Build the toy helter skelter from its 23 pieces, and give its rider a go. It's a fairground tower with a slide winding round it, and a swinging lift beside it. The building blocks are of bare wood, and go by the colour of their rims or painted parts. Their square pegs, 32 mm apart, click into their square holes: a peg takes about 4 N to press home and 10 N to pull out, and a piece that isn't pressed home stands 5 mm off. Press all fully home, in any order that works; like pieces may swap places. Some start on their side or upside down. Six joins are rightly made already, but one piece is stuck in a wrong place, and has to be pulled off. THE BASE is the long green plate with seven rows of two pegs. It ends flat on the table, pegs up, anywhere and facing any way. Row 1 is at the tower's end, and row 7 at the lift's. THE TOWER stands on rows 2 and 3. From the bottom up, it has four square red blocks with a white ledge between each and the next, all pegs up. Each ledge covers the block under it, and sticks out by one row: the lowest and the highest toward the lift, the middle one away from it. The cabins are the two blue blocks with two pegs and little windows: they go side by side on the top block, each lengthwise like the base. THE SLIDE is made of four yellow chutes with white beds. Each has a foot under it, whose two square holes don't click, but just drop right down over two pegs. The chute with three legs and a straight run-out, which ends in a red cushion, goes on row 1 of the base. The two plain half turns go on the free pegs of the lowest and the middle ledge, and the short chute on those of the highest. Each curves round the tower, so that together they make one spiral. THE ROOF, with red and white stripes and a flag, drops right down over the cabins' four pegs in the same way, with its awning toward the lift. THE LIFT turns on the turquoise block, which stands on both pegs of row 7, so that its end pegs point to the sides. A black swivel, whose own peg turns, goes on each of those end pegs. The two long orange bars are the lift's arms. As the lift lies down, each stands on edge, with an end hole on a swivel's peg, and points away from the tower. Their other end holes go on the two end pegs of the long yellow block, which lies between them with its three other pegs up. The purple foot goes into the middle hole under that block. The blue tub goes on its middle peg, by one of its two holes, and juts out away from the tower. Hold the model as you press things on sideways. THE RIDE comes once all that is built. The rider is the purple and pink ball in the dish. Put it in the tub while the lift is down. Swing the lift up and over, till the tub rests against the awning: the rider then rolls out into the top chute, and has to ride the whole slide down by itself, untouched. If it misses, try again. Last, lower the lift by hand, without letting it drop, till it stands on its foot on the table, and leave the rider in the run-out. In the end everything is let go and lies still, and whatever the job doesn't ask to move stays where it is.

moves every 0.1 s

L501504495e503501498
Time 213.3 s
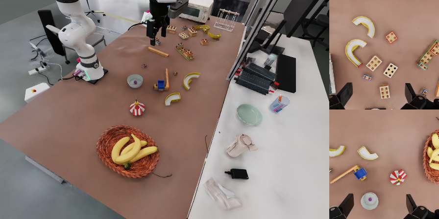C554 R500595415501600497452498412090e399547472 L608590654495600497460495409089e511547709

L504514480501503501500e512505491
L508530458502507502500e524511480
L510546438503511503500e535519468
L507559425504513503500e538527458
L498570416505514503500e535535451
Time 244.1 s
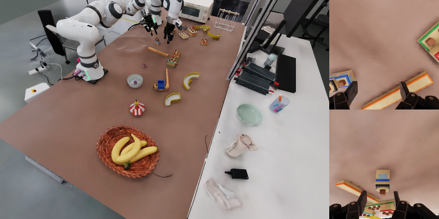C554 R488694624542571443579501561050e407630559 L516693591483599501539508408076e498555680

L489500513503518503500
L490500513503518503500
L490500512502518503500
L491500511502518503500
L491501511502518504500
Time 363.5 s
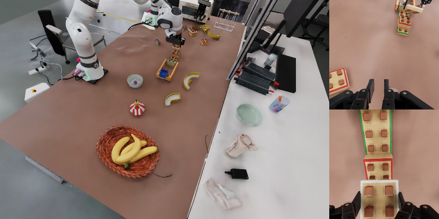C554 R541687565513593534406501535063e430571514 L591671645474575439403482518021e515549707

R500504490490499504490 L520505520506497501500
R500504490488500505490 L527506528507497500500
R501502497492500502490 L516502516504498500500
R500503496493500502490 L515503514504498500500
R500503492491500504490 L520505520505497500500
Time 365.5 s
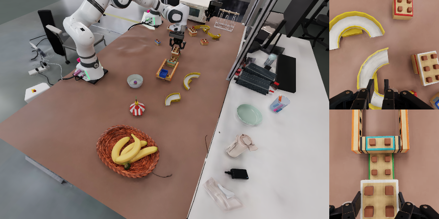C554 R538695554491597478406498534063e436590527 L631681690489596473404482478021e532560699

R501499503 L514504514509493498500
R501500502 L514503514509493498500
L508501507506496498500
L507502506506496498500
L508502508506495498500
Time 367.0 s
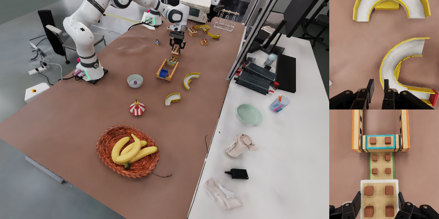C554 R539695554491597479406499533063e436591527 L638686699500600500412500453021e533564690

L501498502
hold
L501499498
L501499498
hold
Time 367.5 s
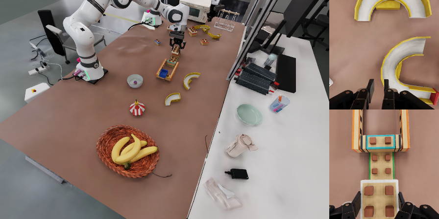C554 R539695554491597479406499533063e436591527 L639685700500600500412500453021e533564690

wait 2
R499502500
R498504500501500499490
R498505500
R498504500
R498503500
R499503500
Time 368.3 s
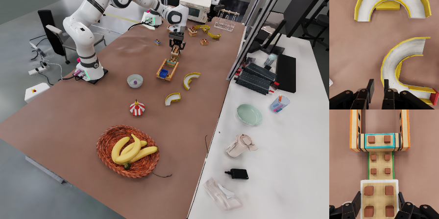C554 R538697554492598480406499533063e436590528 L639685700500600500412500453021e533564690

R500504500
R500504501
R500504501
R500505500
R499507500
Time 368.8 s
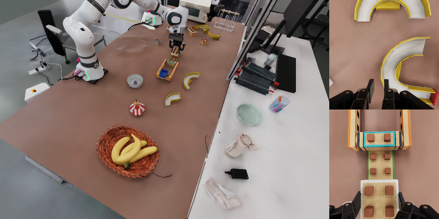C554 R538699554492598480406499533063e436591528 L639685700500600500412500453021e533564690

R499509500
R499511500
R498513500
R498515500
R498517501
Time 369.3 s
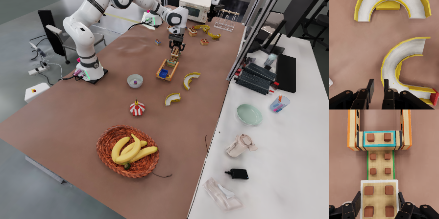C554 R538700554492598479406499533063e436591528 L639685700500600500412500453021e533564690

R498517501
R498517501
R499510500
R500503500
R500503500
R500503500
R500503500
R500503500
R500503500
R500503500
R500503500
R500503500
R500501500500500500514
R499500500500500500509
R499500500500500500509
hold
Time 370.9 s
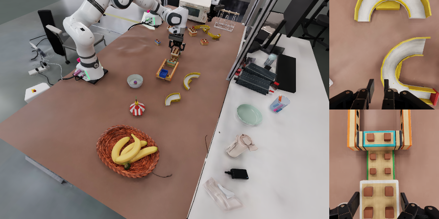C554 R538700554492598480406499533072e436592528 L639685700500600500412500453021e533564690

R502500505
R504500510
R505501512
R504501509
R503500507
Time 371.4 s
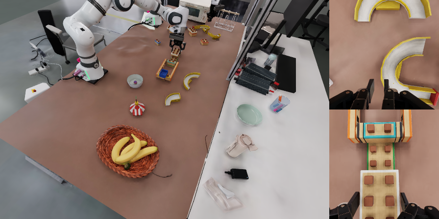C554 R540700558492598479406499533072e438595529 L639685700500600500412500453021e533564690

R501499504
R501500504
R502501505
R503501507
R502500507
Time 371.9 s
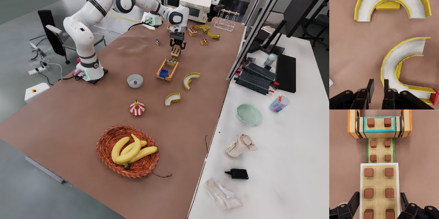C554 R541700561492598479406499533072e439598529 L639685700500600500412500453021e533564690

R501500503
hold
hold
hold
R500500501500500499460
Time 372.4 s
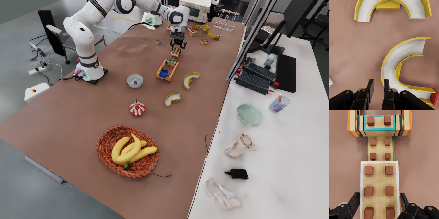C554 R541700562492598480406499533071e439599529 L639685700500600500412500453021e533564690

R500499500500500499460
R500499500500500499460
R499500499499500500460
R500500499499499500460
R500500499499500500460
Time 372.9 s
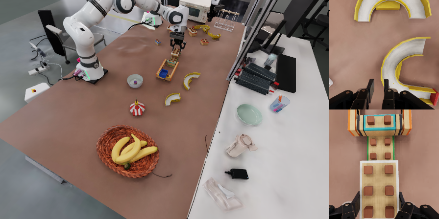C554 R541700562493598479406500533064e438598529 L639685700500600500412500453021e533564690

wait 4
R500503500
R500506501500500499490
R499513501
R498519501
R498523501
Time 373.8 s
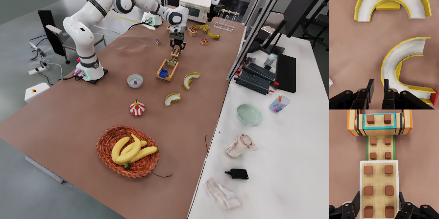C554 R541701562493597478406501533064e438599530 L639685700500600500412500453021e533564690

R498521501
R500500500
R500500500
R499500500
hold
L499513500
L499522500
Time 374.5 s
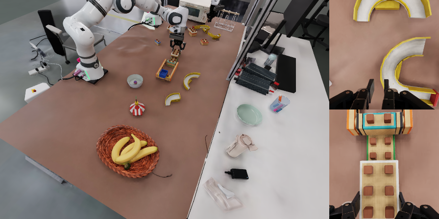C554 R541702561493597479406501533064e438598530 L638688700500600500412499453021e533565690

L499527500
L500514499
L500508499
L500509501
L500512501
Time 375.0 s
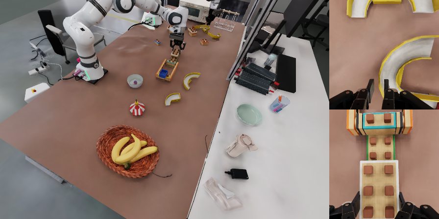C554 R541702561493598479406501533064e438598530 L638696700500600500412500453021e536568688

L500511500
L500507499
L500507500
L501508501
L501509500
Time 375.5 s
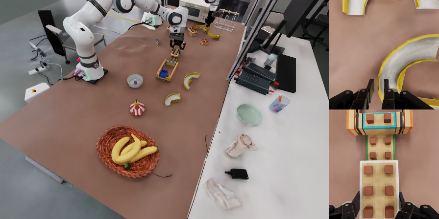C554 R541702561493598479406501533064e438598530 L638700700500600500412500453021e538570687

L501505500
L500502500
hold
hold
hold
L500500500501500500479
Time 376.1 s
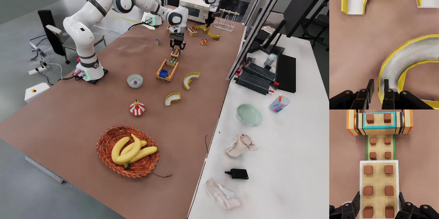C554 R541702562493598479406501533064e438598530 L638701700500600500412500453020e539571687

L500499500501500500479
L500499500501500500482
L500500501500500501492
hold
hold
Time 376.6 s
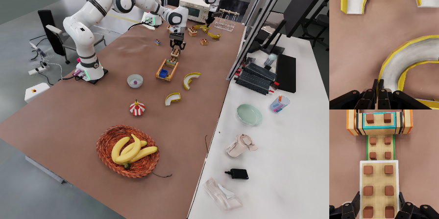C554 R541702562493598479406501533064e438598530 L638701700499600500412499453004e538571687

hold
hold
hold
R500500500499500500514 L500485499500499500496
R500499500499500500511 L500470499500498500496
R501499500499500500511 L499459499
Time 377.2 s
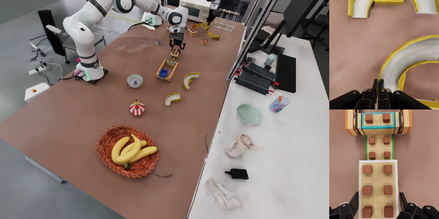C554 R540701562493597479406500533072e438598530 L639693699500600500412500452004e536568688

R503499498 L497473501500498500496
R502501497 L494479497501497500496
R501501499 L490477490501496500496
L488467486500495500496
R502486500 L482477484500495500496
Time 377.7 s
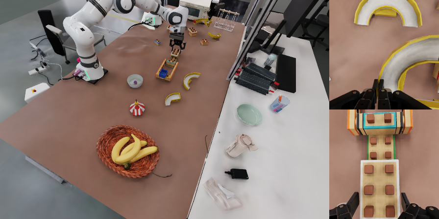C554 R541701562493597478406501533075e438599530 L636680695500600500415500447004e529561690

R503472500 L477491480500495500496
R503462501 L474498472500496500496
R501476500 L484497483
R503490486500501500500 L485497486500497500496
R506495473501502499500 L481499481500495500496
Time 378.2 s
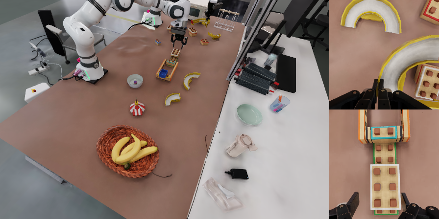C554 R543690559493597478406501534075e438594528 L626677684499600500420499441004e520556691

R508487467502502499500 L474499470500495499496
R503489480 L484499481500497499496
R503496481501502499500 L485500486500497500496
R504501476501503499500 L481499481500496500496
R507497464502503499500 L473499470500496500496
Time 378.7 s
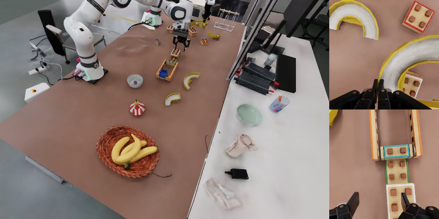C554 R547686544494598480408502538075e437588523 L616677671499600500424500435004e514553692

R504496477502502500500 L483500482500497499496
R503498481502502499500 L486500487500497500496
R503501478502503499500 L482499481500496500496
R506499465502504499500 L474499470500495500496
R505498476 L483500482500497499496
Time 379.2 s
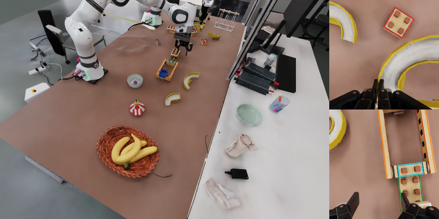C554 R550684529494598483410502543075e438584518 L606677659499600501428500431004e509551694

R504499482502501499500 L485500486500497499496
R503501480502502499500 L481499481499496500496
R505501467502504499500 L474499470499496500496
R504500478 L484501481500497500496
R503500486501502499500 L486500484500497500496
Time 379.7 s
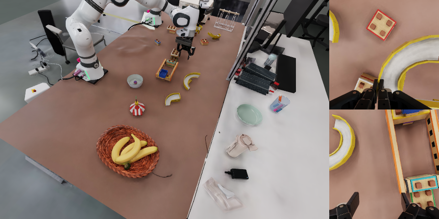C554 R552684518495599485412503547075e440583513 L597677649500600500432500426004e506549695

R503500485502502499500 L482499480500495500496
R505500474502503499500 L474500471500495500496
R504500481502502499500 L482501482
R502500488501502499500 L486500484499497500496
R502501489502503499500 L482499480499496500496
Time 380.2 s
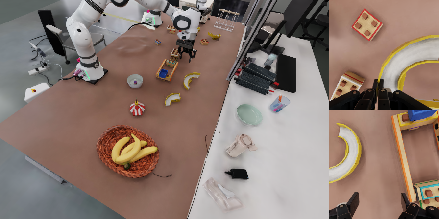C554 R555685509496599487414503551075e441582510 L588677639500600500438500422004e503549695

R504500479502504499500 L474500470500496500496
R503499484 L483501481500497499496
R502500490502501499500 L487500484500497499496
R502500492502502499500 L483499480499496500496
R503500483502504499500 L474500471500495500496
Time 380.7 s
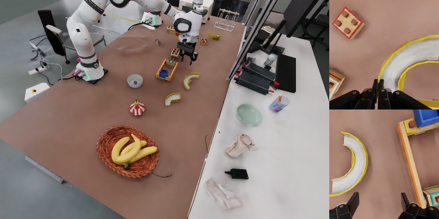C554 R556685502497599489417503555075e442582508 L580677628500600500442500418004e501549694

R502500488 L483500481500497500496
R502500493502502499500 L486500483500497500496
R502501493502502499500 L482499480500495501496
R503501486502503499500 L474499470500495501496
R502500490 L483501480
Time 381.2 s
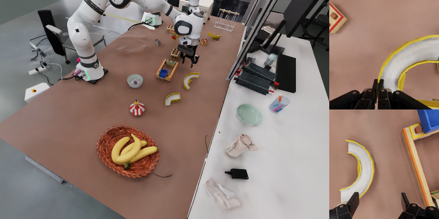C554 R558685494498600492420503560075e443582504 L568677614500600501448501414004e497550689

R502500494502502500500 L486501483500497500496
R502501494502503499500 L482499480499496500496
R502501488502504499500 L474499470499496500496
R503501487502504499500 L475501471500494500496
R502501491502504499500 L479501474500494500496
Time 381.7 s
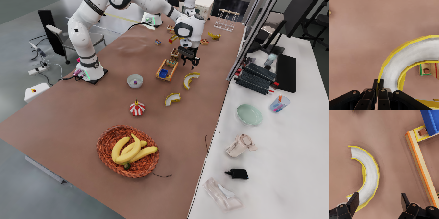C554 R559685489498600495423502564075e444582502 L558677602501600500455501410004e493552684

R502501493502503499500 L483499479500496501496
R503503492502504499500 L482501479500495501496
R503504491503505499500 L481504477500493500496
R502507494503505499500 L479508475500493500496
R501508498503505499500 L481511477500493500496
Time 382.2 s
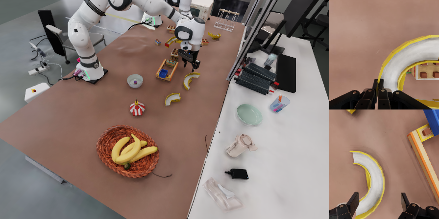C554 R560686484499600499429500570075e445583500 L548680590501600501465501406004e489556677

R501506502502503499500 L491519487500491500496
R501503502 L495523492499490500496
L497525496499492500496
L498515496499495500496
L498510495500497501496
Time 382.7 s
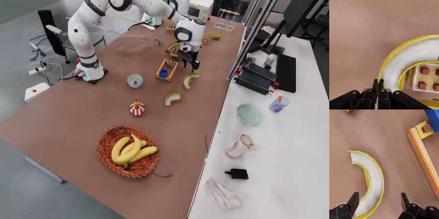C554 R560688485500600500430500572075e445583500 L546689587501600501478501403004e486561670

L499508494
L499511495500498500496
L498509495
L498507496
L499506497499498501496
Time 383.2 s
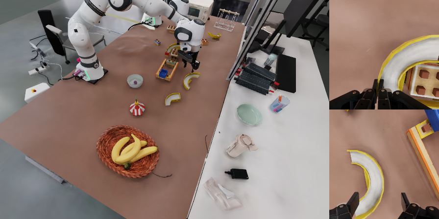C554 R560688485500600500430500572075e445583499 L545693585501600501480501402004e486564667

L500506496
L500507496
L499505496
L499502498
hold
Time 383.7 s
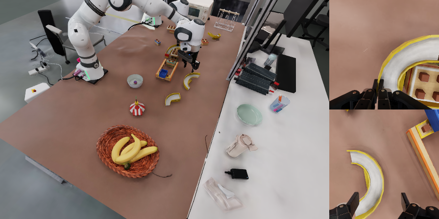C554 R560688485500600500430500572075e445583499 L545696584500600501481501402004e486565665

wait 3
L498501498499499499496
L497502496
L495503495498498499496
L496503495498498499496
L499503497
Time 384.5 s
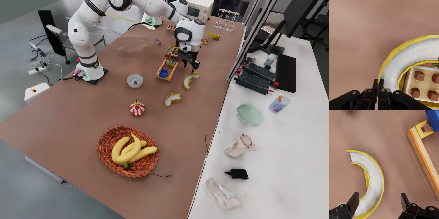C554 R560688485500600500430500572075e445583499 L543697582502600498483498401004e485565665

L499503499
L500503500
L500502499
L500503499
L500504499
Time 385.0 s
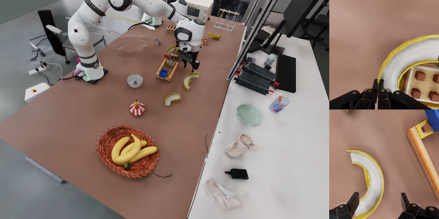C554 R560688485500600500430500572075e445583499 L543698582502600498483498401004e485566665

L501505499
L501505499
L501505499
L500505499
L500506499
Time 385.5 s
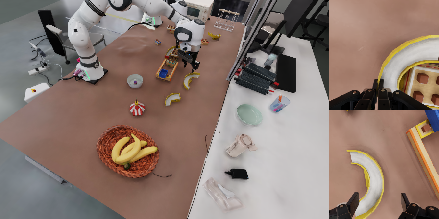C554 R560688485500600500430500572075e445583499 L543700582502600498483498401004e485567664

L500505499
L500504499
L500504499
L500503499
L500503499
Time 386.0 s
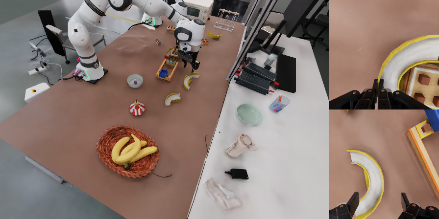C554 R560688485500600500430500572075e445583499 L543701582502600498483498401004e485567663

L500502499
L500502499
L500502499
L500502499
L500500500
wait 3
L500500500500500500514
L500500500500500500511
L500500500500500500511
hold
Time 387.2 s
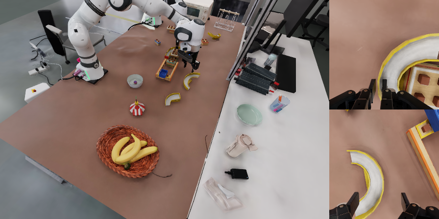C554 R560688485500600500430500572075e445583499 L543701582502600498483498401015e485567664

L505480508500501500500
L509460516500502500500
L513463528501504501500
L514483534501506501500
L518500534501507499500
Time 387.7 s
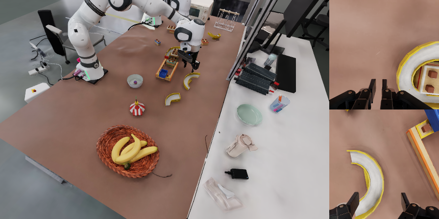C554 R560688485500600500430500572075e445583499 L549690593501600498477499403015e488558674

L510499520500504499500
L511495521500504500500
L514498526500506500500
L519499534500506500500
L512497523500504500500
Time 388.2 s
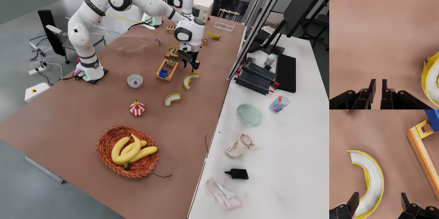C554 R560688485500600500430500572075e445583499 L557688606502600498468498405015e492554680

L510498521501505500500
L513501525501506500500
L519500534500506500500
L513498524499505500500
L509499521500505500500
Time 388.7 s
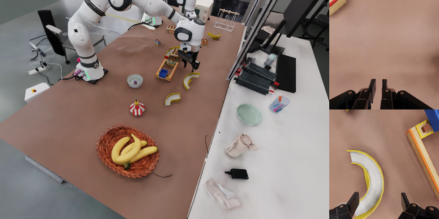C554 R560688485500600500430500572075e445583499 L564688618502600498460499408015e496551687

L512501524501506500500
L519500533500506500500
L513498523500504501500
L510499522500504500500
L513501524501506500500
